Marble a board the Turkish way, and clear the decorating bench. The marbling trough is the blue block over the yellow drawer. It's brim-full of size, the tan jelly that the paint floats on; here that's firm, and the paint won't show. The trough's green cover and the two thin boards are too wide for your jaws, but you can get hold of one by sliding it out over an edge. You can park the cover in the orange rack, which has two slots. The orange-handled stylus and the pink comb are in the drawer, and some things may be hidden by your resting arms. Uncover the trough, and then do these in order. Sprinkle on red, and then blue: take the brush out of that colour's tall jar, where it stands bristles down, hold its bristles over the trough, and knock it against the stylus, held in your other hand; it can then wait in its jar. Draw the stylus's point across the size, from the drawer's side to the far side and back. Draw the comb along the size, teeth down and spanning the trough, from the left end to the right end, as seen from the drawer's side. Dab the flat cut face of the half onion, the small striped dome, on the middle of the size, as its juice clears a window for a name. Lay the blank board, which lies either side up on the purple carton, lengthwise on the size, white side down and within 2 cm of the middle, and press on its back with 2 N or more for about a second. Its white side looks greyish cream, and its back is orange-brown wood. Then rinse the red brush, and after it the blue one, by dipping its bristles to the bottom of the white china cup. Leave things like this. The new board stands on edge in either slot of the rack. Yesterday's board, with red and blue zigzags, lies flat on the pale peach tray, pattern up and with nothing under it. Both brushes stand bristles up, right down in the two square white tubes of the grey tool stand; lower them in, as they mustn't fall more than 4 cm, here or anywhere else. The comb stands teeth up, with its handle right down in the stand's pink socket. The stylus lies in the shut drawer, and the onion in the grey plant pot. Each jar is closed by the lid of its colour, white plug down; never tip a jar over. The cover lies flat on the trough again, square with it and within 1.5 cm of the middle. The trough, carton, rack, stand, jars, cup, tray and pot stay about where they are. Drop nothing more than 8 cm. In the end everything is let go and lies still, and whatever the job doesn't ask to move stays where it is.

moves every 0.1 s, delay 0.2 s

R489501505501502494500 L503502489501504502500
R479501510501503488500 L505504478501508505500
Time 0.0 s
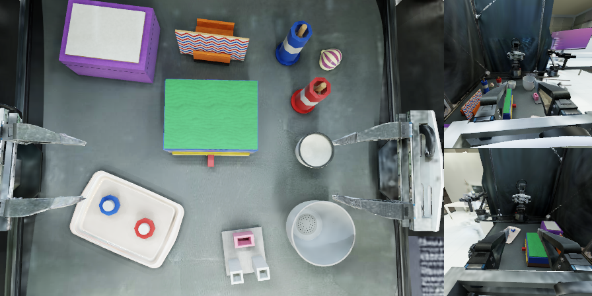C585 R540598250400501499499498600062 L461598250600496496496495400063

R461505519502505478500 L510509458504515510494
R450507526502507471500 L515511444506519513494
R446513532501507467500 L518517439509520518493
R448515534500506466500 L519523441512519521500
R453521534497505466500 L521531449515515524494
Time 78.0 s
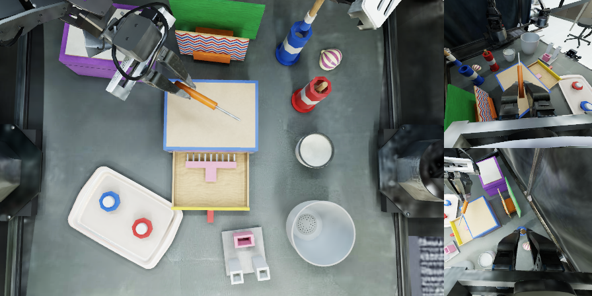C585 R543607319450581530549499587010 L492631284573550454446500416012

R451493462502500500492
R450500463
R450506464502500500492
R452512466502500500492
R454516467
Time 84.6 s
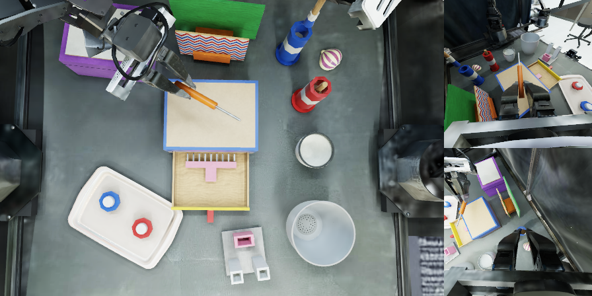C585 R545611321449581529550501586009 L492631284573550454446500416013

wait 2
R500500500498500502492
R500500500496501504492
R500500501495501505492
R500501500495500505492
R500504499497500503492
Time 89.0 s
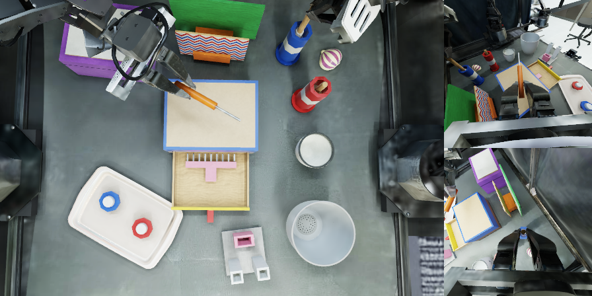C585 R544631322444579525550509586009 L492631284573550454446500416013

R502528496500500500492
R502522496
R502513496
R502509496
R502506496
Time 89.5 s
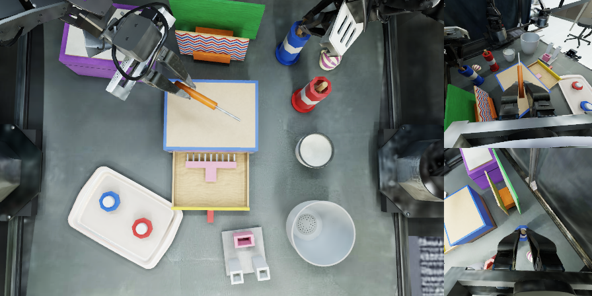C585 R544640322444579526551508586009 L492631284573550454446500416012

R502506495
R502505496
R502505496
R501503497499500500518
R500501498500500500518
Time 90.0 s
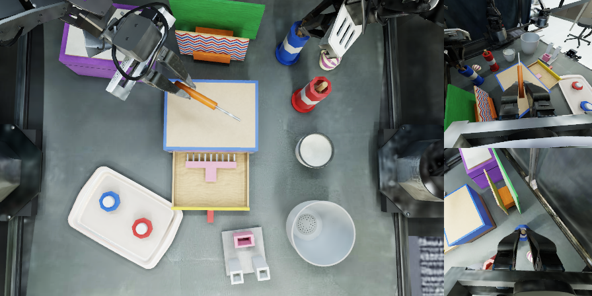C585 R544642321444579525551509586009 L492631284573550454446500416012

R500502498500500500514
hold
hold
hold
hold
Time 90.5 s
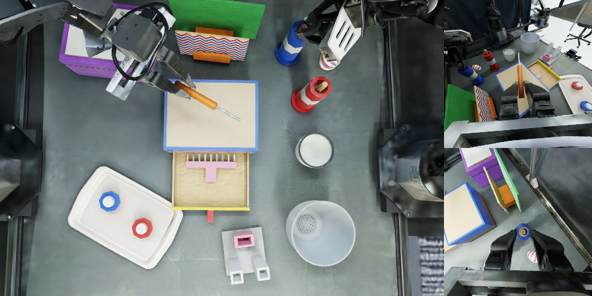C585 R545642321444579525551509586026 L492631284573550454446500416012

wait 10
R500491500 L500496498501498505490
R500481501 L501492496503497510490
R499474501 L502485490506495518490
R498471503 L503480484509494523490
R499479503 L504479482512494526490
R498488502 L503480484513494527490
R498494503 L503483484513494528490
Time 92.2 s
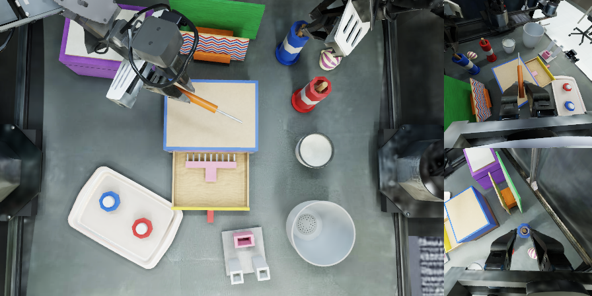C585 R545635320444579525551509586026 L492627280559572464459488410012

R498495504 L502485486513493528490
R498495503 L503491487513493529490
R498495503 L503494487513493529490
R499496503 L502498486512493529490
R500498502 L502499486512492529490
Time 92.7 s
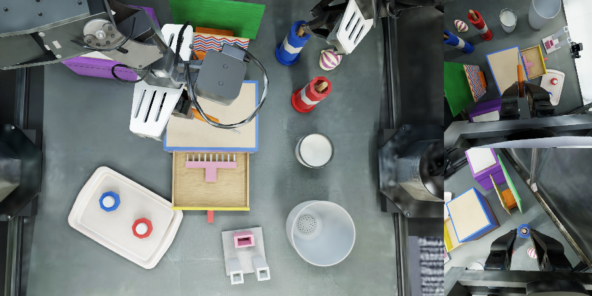C585 R545634320444579525550509586026 L493622273528594480475487404012

L502501486511492529490
L502503486511492529490
L501503490509493523490
L501502492507495517490
L501499497505497508490
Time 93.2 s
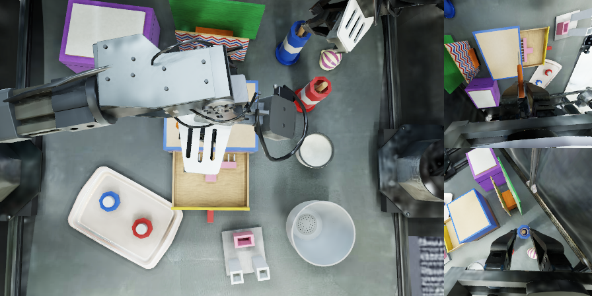C585 R544633321444579525550509586026 L493623265482598494494493400012

L501498500503498503490
L502497501
L502497501
L502497501
L501497501
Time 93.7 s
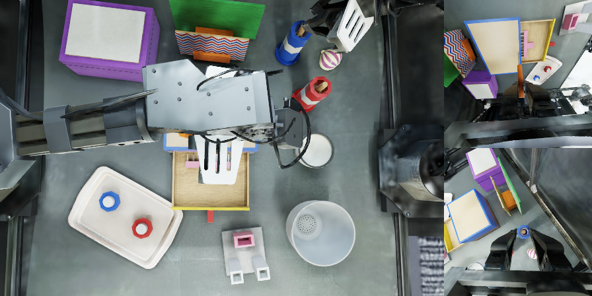C585 R544633321444579525550509586026 L493624264474596496497495400012

L501498501
hold
hold
hold
hold
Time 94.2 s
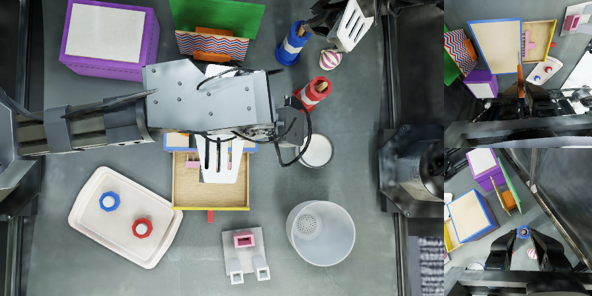C585 R544633321444579525550509586026 L493623265474597497498497400012

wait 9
L499503500
L498509500
L496514499501501500490
L495515499
L496511499
L497505499
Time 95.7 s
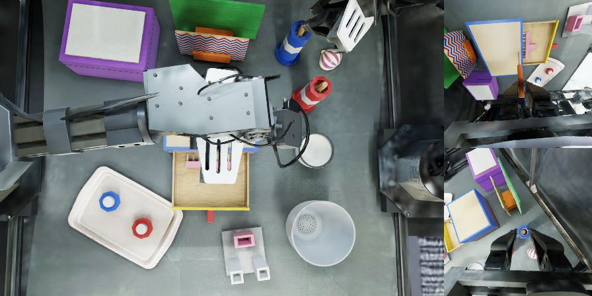C585 R544633321444579525550509586026 L493627265475597498497498400012

L497501500
L497499501
L497501500
L498502500
L498504501
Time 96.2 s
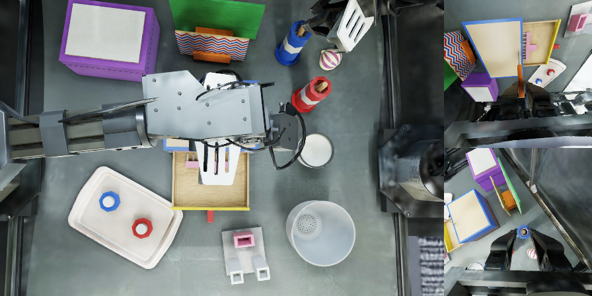C585 R544633321444579525550509586026 L493629265475597499497498400012

L498504503
L497504511
L495503519
L493503528
L492504537
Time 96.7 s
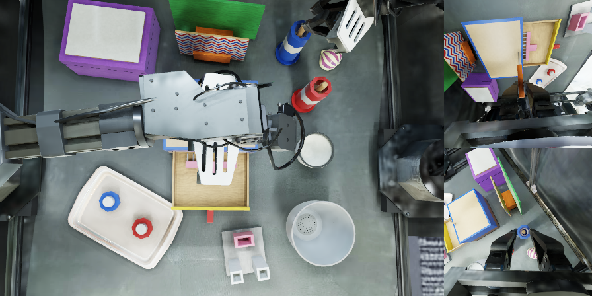C585 R544633321444579525550509586026 L493630265476597499495498400012

L491503539501498502490
L491503537502499502490
L491502534
L491503532502501502490
L492503534
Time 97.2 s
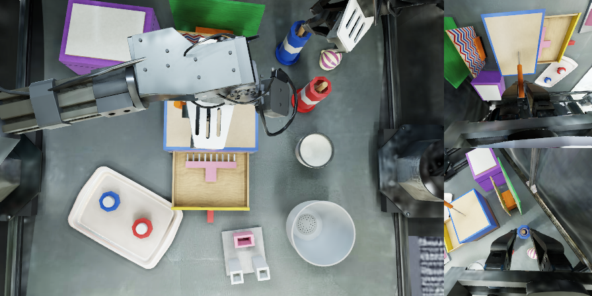C585 R544633321444579525551509586026 L490630278475597501496499400013

L492503534502500501490
L493504532502500500490
L495504528502500500490
L496504518
L497504509
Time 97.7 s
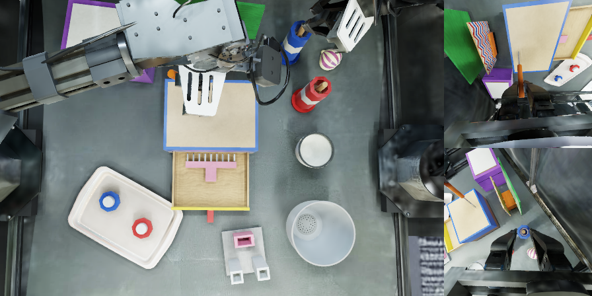C585 R544633321444579525551509586026 L488630292475597504494503400013

L500504496
L501504487498499501490
L503504478497499501490
L504504471497500502490
L505504467497501502490
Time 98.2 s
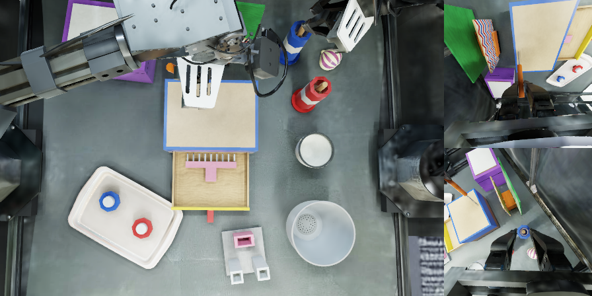C585 R544633321444579525551509586026 L488630291475597504497503400013

L505504465497501502490
L504504468497500501490
L504504469497499501490
L503504470
L504505467
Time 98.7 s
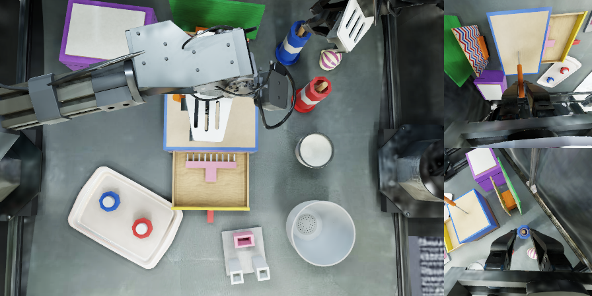C585 R544633321444579525551509586026 L490630279475597501497501400012

L504505468498501501490
L504505469
L502505478
L502505484
L500505492
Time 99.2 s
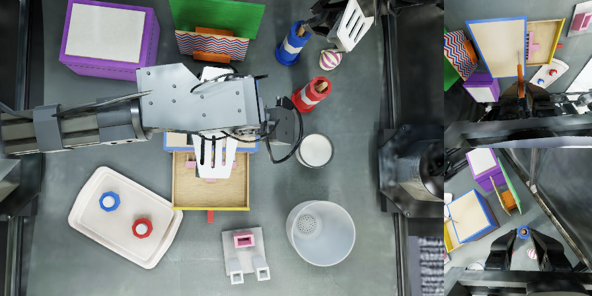C585 R544633321444579525551509586026 L493630265476597499496498400012

L499505497
L499505499
L499504500
L500505500
L500505499
L499505500
L500504500
L499504500
L500504500
L500504501
L501501501
L502498503500500500490
L499491503499500500490
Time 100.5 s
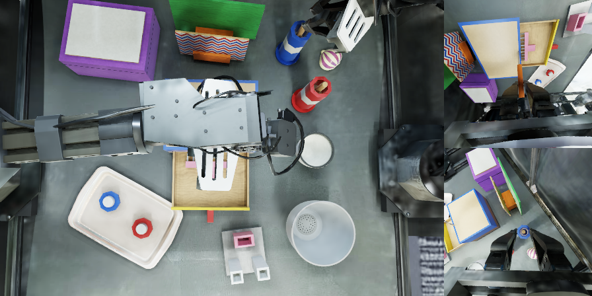C585 R544633321444579525551509586026 L493630263476597499496498400013

L496484503498500499490
L490488494496501495490
L485495486495503490490
L490506472492505482490
L497516462491506477490
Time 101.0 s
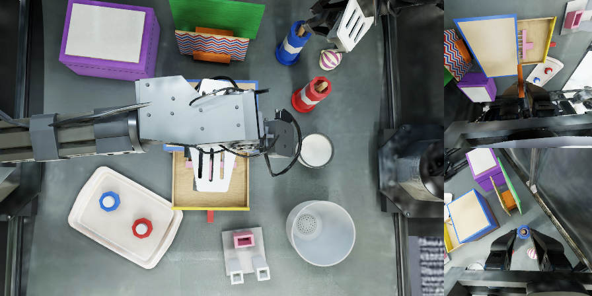C585 R544633321444579525551509586026 L491629261476597496496495400013

L507525452490506473490
L513530449490505470490
L514529452490503468490
L513528455491501468490
L508523464493498468490
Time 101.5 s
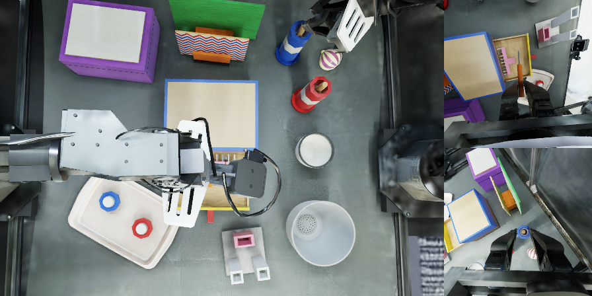C585 R544633321444579525551509586026 L492640244511598483485485402013

L502521471495497469490
L496518486498493470490
L492517496501490471490
L493520511504488474490
L495524520507486476490
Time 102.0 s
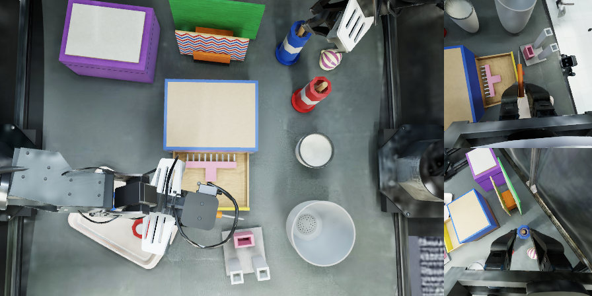C585 R544633321444579525551509586026 L493651231554581478483485403013

L499524524507487483490
L502523522506490488490
L502516514504495494490
L500510507502498498490
L499505502
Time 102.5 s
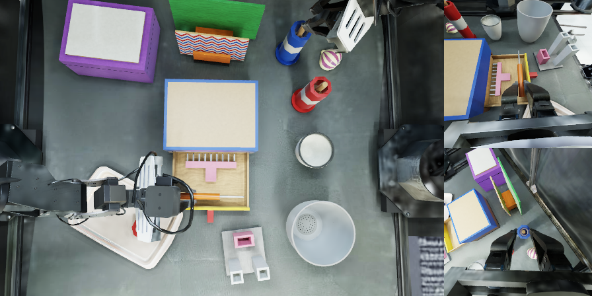C585 R544633321444579525551509586026 L492659238577564495498495400013

L499504501
L498505501
L499504501
L499503501
L499502500
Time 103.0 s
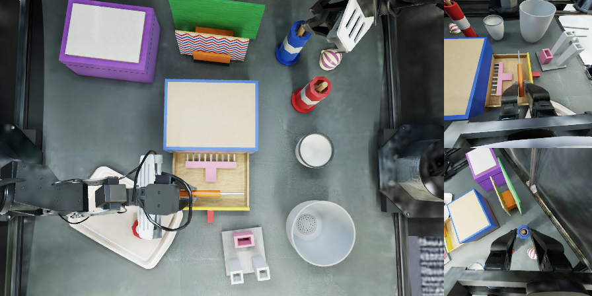C585 R544633321444579525551509586026 L492661239578563496498496400013

hold
hold
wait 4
L500503500501500502490
L500506500502500504490
L500511499501500505490
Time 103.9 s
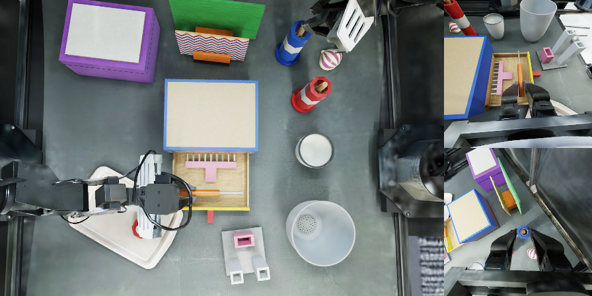C585 R544633321444579525551509586026 L492662239577563497499497400013

L502513498500500505490
L503513497
L503512499
L504506498
L504502499
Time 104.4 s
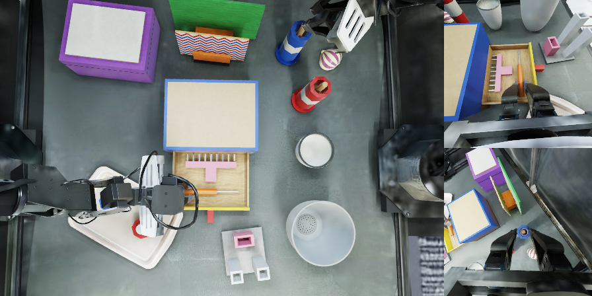C585 R544633321444579525551509586026 L491669239572569498498499400013

L504499499
L503499499
L502500498
L502499498
L502500499500500500514
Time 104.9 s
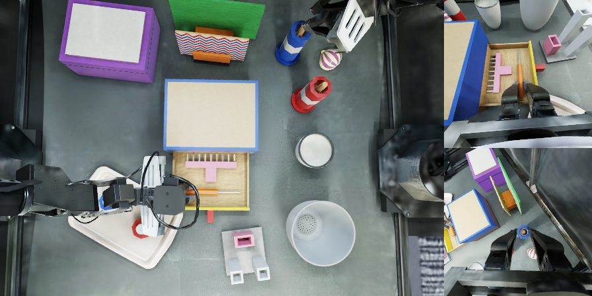C585 R544633321444579525551509586026 L491669239573568498498499400013

L502500500500500500512
L501500500500500500510
hold
hold
hold
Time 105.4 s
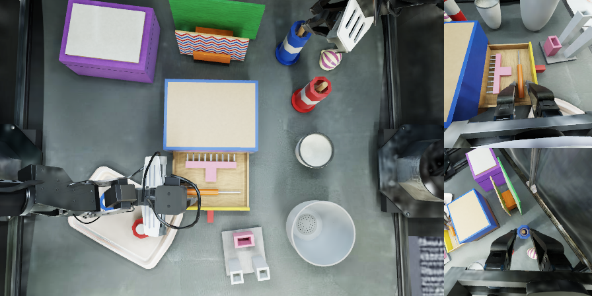C585 R544633321444579525551509586026 L492669239573568498498499400024

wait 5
L500492500500500498500
L500485500499500496500
L501470500500502494500
L500460501500503493500
L501457502504510498500
L501460505508516504500
L504466507512520508505
L506471508513522509505
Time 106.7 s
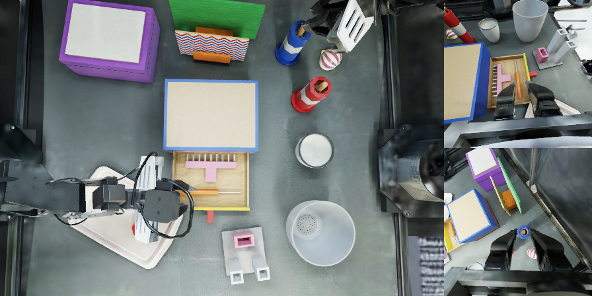C585 R544633321444579525550509586026 L492655238574567491486503401024

L506480507513525510505
L506483507512526510500
L507488507512526510505
L507493507512527511500
L507497507514526512500
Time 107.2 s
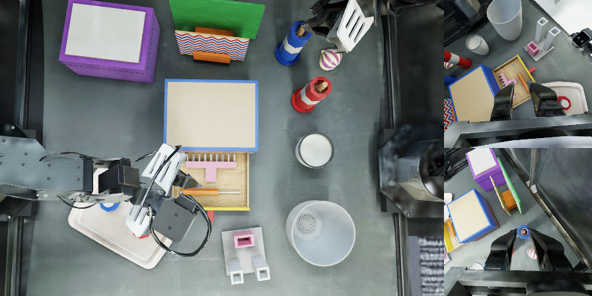C585 R544633321444579525550509586026 L494647240556580481446517417032

L507498508515525512500
L507498509518524512505
L506498509519524512505
L507499507521523513505
L506500504522523513500
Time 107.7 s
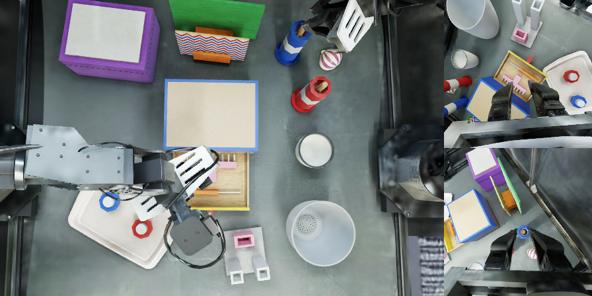C585 R544633321444579525550509586026 L496647243533593484418520447036

L507503505523521513500
L507506506524520513500
L507515507525519514500
L507522507525517514500
L506523506521513511500
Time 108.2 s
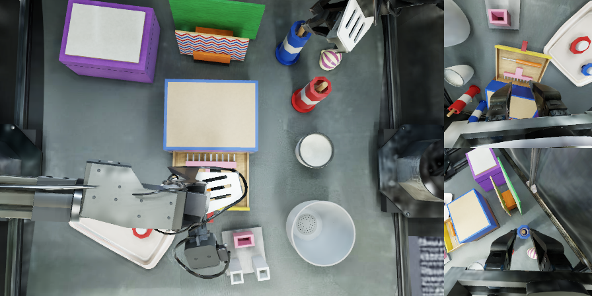C585 R544633321444579525550509586026 L498651246510599510402512483040

L506521505517510508500
L504511504510506504500
L503502502504502501500
L503496502
L503495501
